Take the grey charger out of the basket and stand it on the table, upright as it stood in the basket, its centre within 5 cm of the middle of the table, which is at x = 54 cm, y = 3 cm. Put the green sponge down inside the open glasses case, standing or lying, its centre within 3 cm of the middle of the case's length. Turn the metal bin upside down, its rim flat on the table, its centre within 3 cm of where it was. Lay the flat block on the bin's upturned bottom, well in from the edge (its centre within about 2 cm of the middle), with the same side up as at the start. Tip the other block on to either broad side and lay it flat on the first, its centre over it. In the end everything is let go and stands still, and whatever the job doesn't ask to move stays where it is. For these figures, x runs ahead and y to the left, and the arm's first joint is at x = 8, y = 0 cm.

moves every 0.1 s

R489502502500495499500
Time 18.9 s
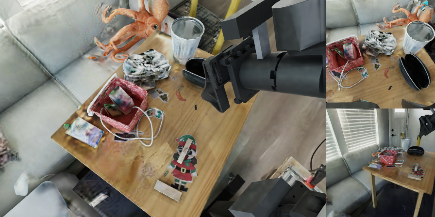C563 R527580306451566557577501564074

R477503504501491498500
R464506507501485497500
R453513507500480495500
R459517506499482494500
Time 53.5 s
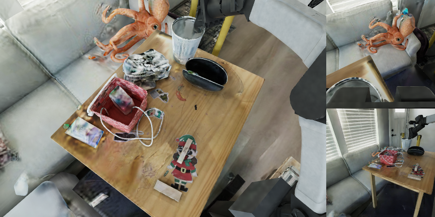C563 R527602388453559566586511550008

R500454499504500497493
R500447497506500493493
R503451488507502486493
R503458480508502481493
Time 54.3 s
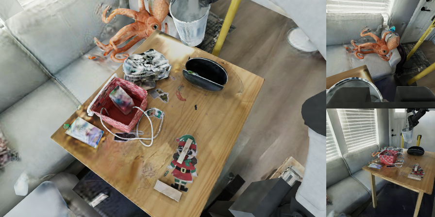C563 R526574377468554578584478550008

R516445447520504479493
R513454456521504481493
R511468464518504483493
R511482465516504483493
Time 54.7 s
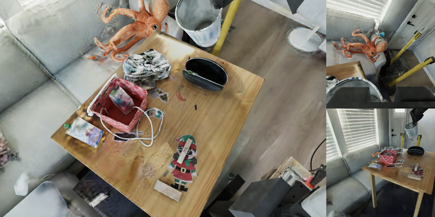C563 R527562362476546585579458545008

R511489463515504483493
R511491461514504483493
R510489461515504484493
R510488461517503484493
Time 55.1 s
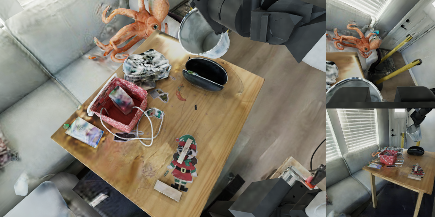C563 R528565348483540590569440540008

R511491462516503485493
R511497462515503484493
R510501464515504484493
R511505464514504484493
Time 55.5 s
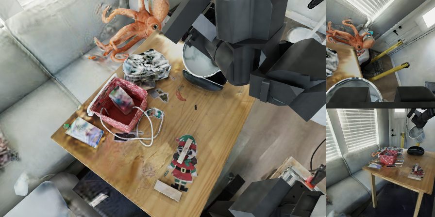C563 R529568335487532594558425533008

R511508464513503483493
R511510465513503483493
R511510466513503484493
R511512467513503484493
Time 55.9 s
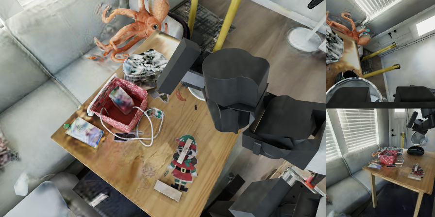C563 R529575324489526596545415528008

R511515468512503484493
R511516469512503484493
R511518470511502485493
R510520471510502486493
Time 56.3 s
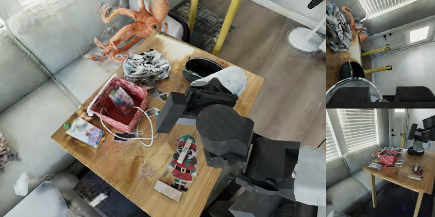C563 R529585313490518598528406520008

R510522472509502486493
R508528476506502490493
R508534480503502492493
R508535484500502494493
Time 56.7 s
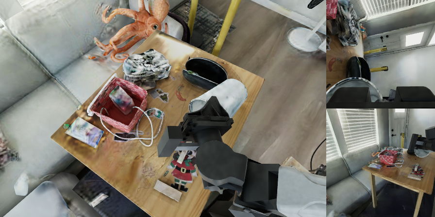C563 R529593306489513599520403515008

R509523489500502495493
R508521493501503497493
R508521496501503498493
R508526497500502497493
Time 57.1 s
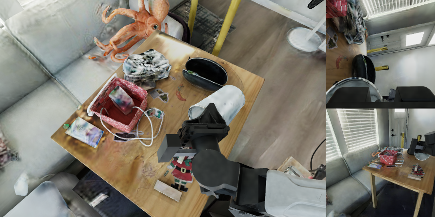C563 R529598304490513599520403515008

R509522496500502497493
R508518496
R507515497
R508516496
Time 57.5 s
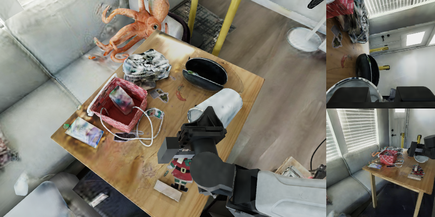C563 R529602305490513599520403514008

R509516496500501497493
R509516496499501496493
R508517496499501496493
R508515496499501496493
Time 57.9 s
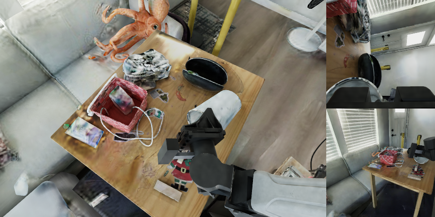C563 R529605305490513599520403514008

R508513496499501496493
R509510496500501496493
R509509496500501496493
R509509496499501496493
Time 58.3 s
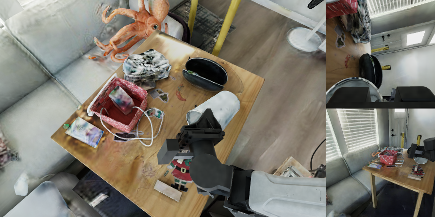C563 R529605304490512599522403514008

R509509496499501495493
R507507497499501495493
R505505498500501496533
R503503499500501497533
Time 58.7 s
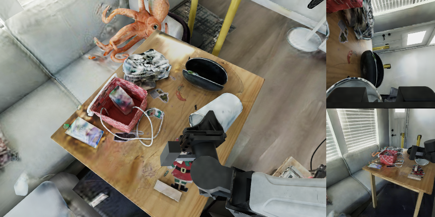C563 R531607304491513599518403514022

R502501499500501499528
R500501499500500499507
hold
hold
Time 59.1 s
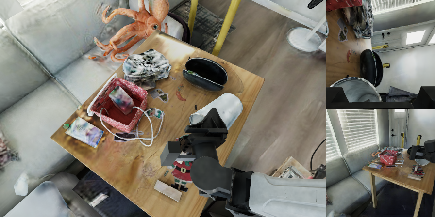C563 R531607304492513599518403514041

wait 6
R490498493
R480495485
R475492481496504504500
R474490482494510509500
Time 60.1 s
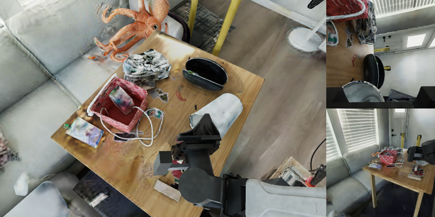C563 R526607299489513599517403515041

R484487485491517513500
R497487485489520514500
R512488488487523513500
R520485490485524513500
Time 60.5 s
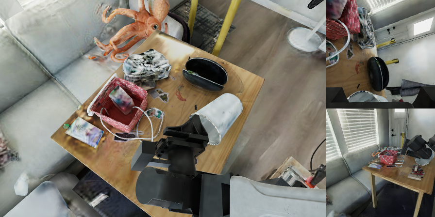C563 R518603296499522598535409521041

R526482494484526515500
R532479497484527517500
R538481499482527518500
R541487501482526517500
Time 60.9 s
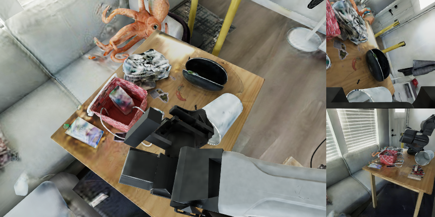C563 R521596297515535593556420521041

R540494499482523515500
R534494498483521516500
R528489500484521519500
R525485501486521521500
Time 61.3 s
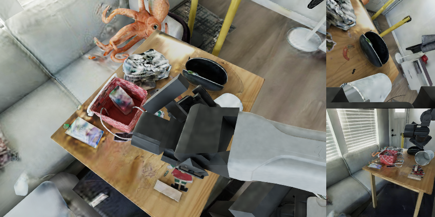C563 R530596300529551581569431519041

R524484502486520522533
R524484501487520522533
R523483500487520523522
R521483500488520523500
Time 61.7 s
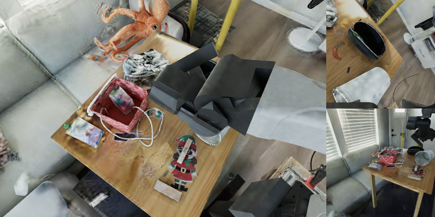C563 R537594304534566567583445511075

R520484500488519523500
R520485500488519523500
R519485500488519523500
R518485500488519523500
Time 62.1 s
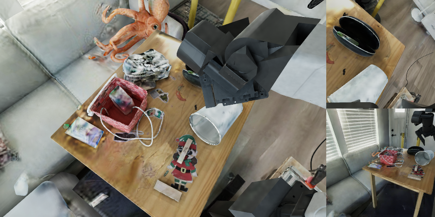C563 R544593308534579551592461499075

R517486500489519523500
R516489499489519523500
R515492499488519522500
R513494500488518522500
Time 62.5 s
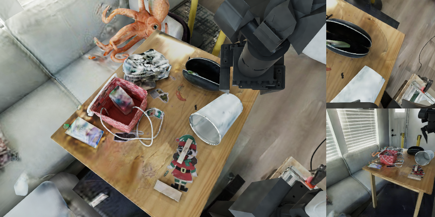C563 R551592311526589537596478483075

R511497501488518522500
R509502502487519522500
R507507501486519522500
R505508502486519522500
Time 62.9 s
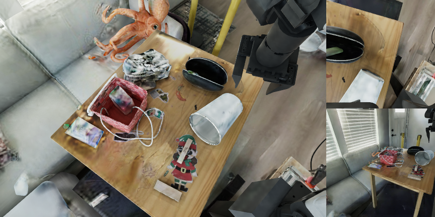C563 R557595314516596522594492466075

R502508502487519522500
R500509502487519522500
R497509502488520522500
R495511501488520522500
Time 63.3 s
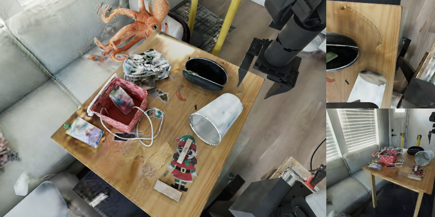C563 R559600316503600509588502452075

R493513501488521522500
R492515500488520521500
R491512500491516516500
R491509502493514514500
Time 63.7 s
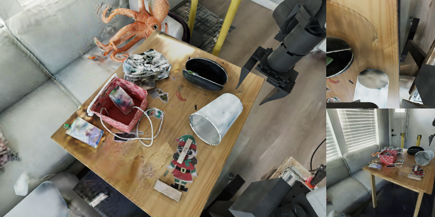C563 R559606316486599497577508436075

R491506503495513513500
R493506504495513512500
R495507504495513511500
R495507504496511509500
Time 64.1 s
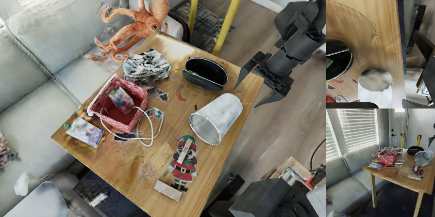C563 R558608316478597494571511430075

R495507504496509508500
R496506504497508507500
R497503504498507505500
R498501503499506504500
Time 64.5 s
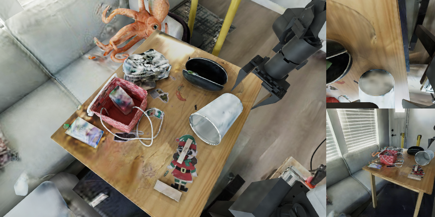C563 R557611316473596492567513427075

R499499503499506503500
R499498503499505503500
R500498502499505503500
R500498502499505503500
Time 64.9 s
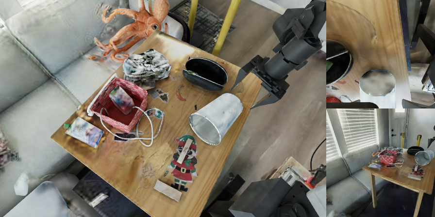C563 R557611316472596492566513426075

R500498502499504502500
hold
hold
hold
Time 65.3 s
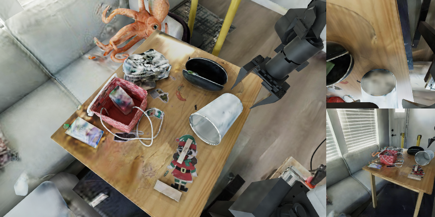C563 R557611317470595493563514424075

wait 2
R499502500
R498504501500498500500
R496506501
R494508501500497500500
R494507502500497500500
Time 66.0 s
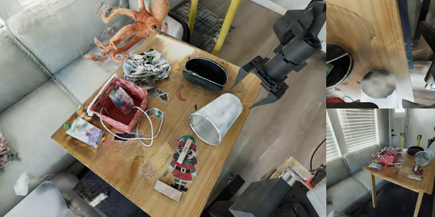C563 R556612317470595492563513424075

R494508501500497500500
R492508501500496500500
R492507501501496500500
R492508500501496500500
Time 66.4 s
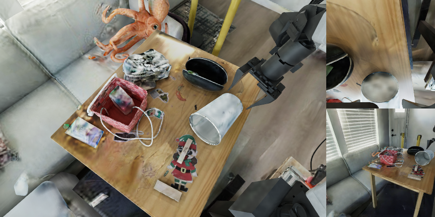C563 R555614318470595491564513424075

R493509500501497500500
R494509500501497499500
R495510500
R495510500
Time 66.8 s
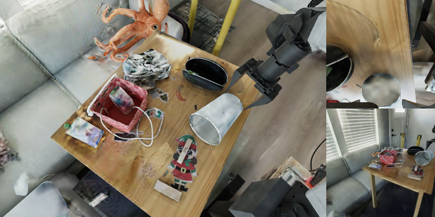C563 R554616318470595491565513425075

R496510499
R496510499
R496510500
R496510500
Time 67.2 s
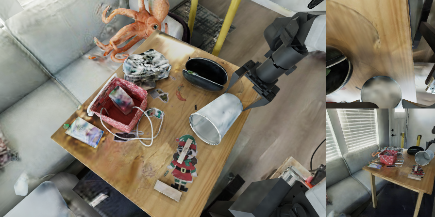C563 R554618318470595491565514425075

R496509500
R496508499
R496506499
R496505499
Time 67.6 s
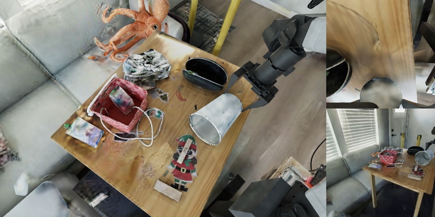C563 R554619318470595491565514425075

R497505499
R497505499
R497504499
R500500500500500500500
R500500500
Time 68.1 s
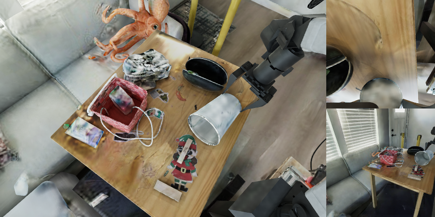C563 R553619318470595491566514426075

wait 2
R501500500500500500495
R501500500500500500495
R501500500500500500495
R501500500500500500507
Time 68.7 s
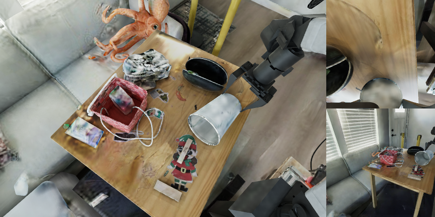C563 R553619318470595492565514426074

hold
hold
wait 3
R501490500500500500490
R501481500
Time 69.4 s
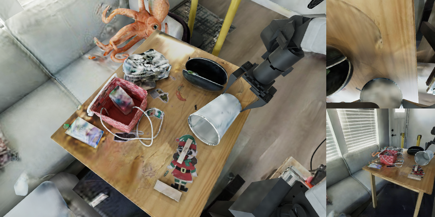C563 R553619318470595492565514426074

R500464500503499498490
R500447501506498496490
R499436502512496493490
R496431499518495490490
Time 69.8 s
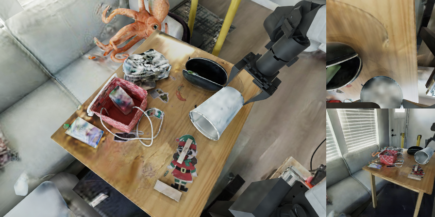C563 R553612321474597497568516428073

R494429497521494487490
R494429498523494486490
R495432503524494486490
R496436506525495485490
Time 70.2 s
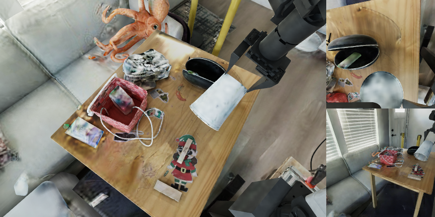C563 R548596322485598516577521439072

R496438508525496485490
R496438509525496485490
R495437512526496485460
R497439513526496484460
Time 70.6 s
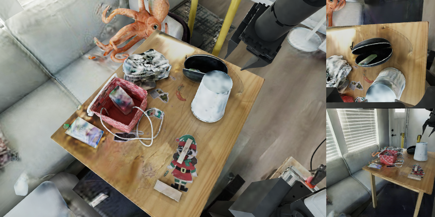C563 R542582328495592538584525451037

R498443514526496484460
R500500500500500500473
R500500500500500500495
R502503498
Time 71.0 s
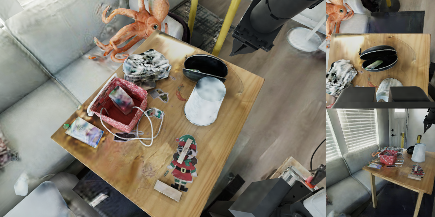C563 R540579330499589546586524455000

R499492500
R499490499
R499490499
R504495511502499501540
R509501524502499501540
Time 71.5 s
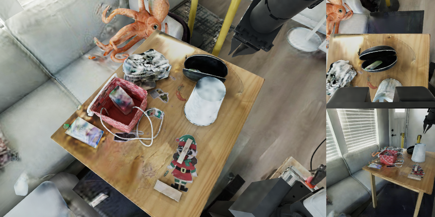C563 R541580331499589545586524455019

R510508536502499501538
R511514543503499501517
R509515543503498501500
R504505532504497501500
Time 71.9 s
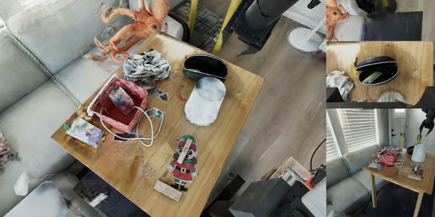C563 R544588342501590543585522452046

R502503533505496502500
R501505535505495503500
R503511540504495504500
R503510532503496503500
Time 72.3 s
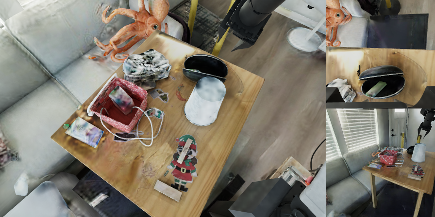C563 R544593352499590544585524453046

R502514531501492506500
R500514531501488510500
R498513534501486512500
R498520533500484513500
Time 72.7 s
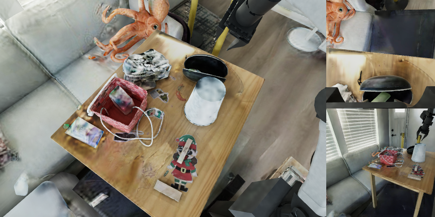C563 R545601361489590541586530458046

R496524531500483514500
R494523526500482514500
R493523520500483514500
R493521515500484513500
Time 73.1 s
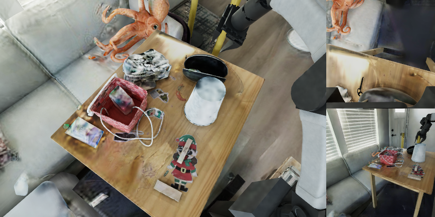C563 R544611369474590536586538467046

R493517510500485512500
R495510508501488510500
R496507503501490508500
R498505498501492506500
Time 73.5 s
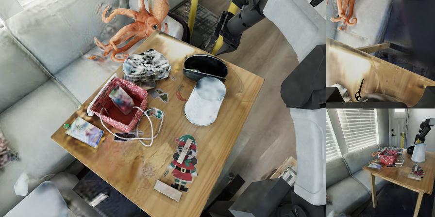C563 R542619372462587530585546475046

R499505498501493506500
R500508498501494505500
R502506499501495504500
R502504500502496503500
